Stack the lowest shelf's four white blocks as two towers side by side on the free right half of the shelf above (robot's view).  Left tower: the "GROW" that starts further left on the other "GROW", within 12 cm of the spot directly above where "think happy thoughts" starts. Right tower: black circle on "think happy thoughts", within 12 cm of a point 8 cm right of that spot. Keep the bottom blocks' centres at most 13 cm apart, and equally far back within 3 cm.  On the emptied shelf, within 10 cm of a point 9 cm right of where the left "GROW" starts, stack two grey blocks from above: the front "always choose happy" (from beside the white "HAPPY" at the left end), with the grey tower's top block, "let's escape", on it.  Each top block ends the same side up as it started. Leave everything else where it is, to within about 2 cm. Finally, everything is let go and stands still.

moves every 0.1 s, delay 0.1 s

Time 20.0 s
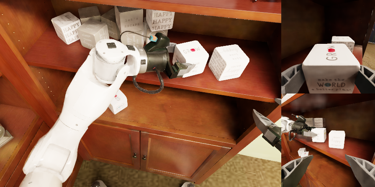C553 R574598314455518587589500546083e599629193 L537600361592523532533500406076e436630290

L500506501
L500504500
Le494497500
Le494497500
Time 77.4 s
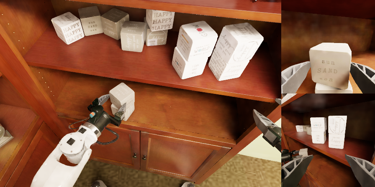C553 R574598314455517588589500546082e599630193 L475659364551507586586500449080e414650234

L502503500
L502503499
L502503499
L502503499
L502503499
L501503499
L501503499
L501502499
L501502499
L501502499
L501502499
L501502499
L501502499
L501502499
L501502500
L501502500
L501502500
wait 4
L500501500500499500514
L500501500500499500504
hold
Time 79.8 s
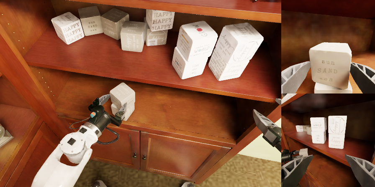C553 R574598314455517588589500546082e599630193 L476660363551508586586500449081e414650234

L498497501
L498496501
L498496501
L492496492
L487495482
L482493474
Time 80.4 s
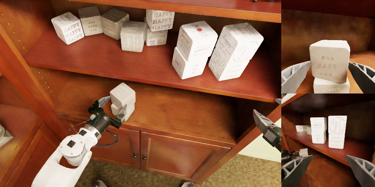C553 R574598314455517588589500546082e599630193 L474661361551509586586500449082e413650231

L482490474
L486491480
L489490484
L490490486
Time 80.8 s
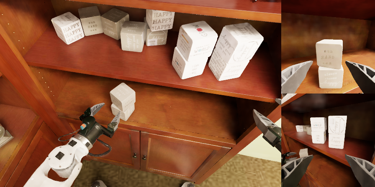C553 R574598314455517588589500546082e599630193 L469659351551509586586500449082e408645222

L491490488
L492491491
L494491493
L495492494
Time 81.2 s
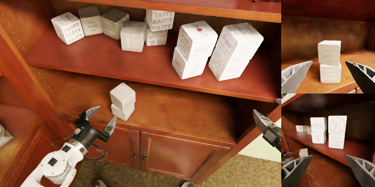C553 R574598314455517588589500546082e599630193 L465657346551509586586500449082e405641217

L495493495
L495493495
L496493495
L496493495
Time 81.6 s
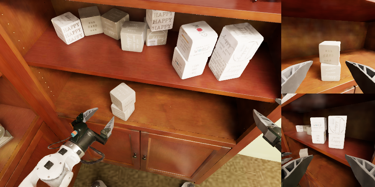C553 R574598314455517588589500546082e599630193 L464656344551509586586500449082e404639215

L497494498
L499495500
L500495501
L500495501
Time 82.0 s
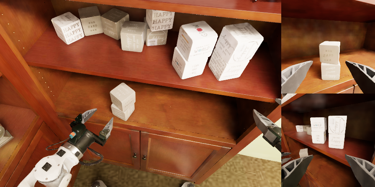C553 R574598314455517588589500546082e599630193 L463656343551509586586500449082e403638214

L499495501
L499495501
L499497501
L499497501
L499497501
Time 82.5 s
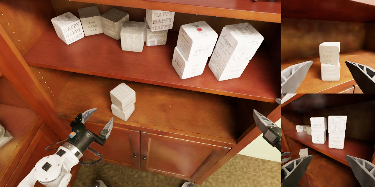C553 R574598314455517588589500546082e599630193 L463655343551508586586500449082e403638214

L500497501
L500497501
L499497501
L499497501
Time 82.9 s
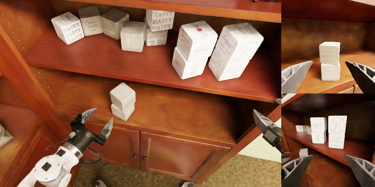C553 R574598314455517588589500546082e599630193 L463655343551508586586500449082e403638214

L499497501
L499498501
L499497501
L500498500
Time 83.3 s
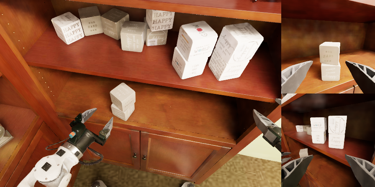C553 R574598314455517588589500546082e599630193 L463655343551508586586500449082e403638214

hold
hold
hold
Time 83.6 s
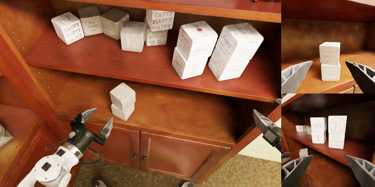C553 R574598314455517588589500546082e599630193 L463655343551508586586500449082e403638214

hold
hold
hold
hold
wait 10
done
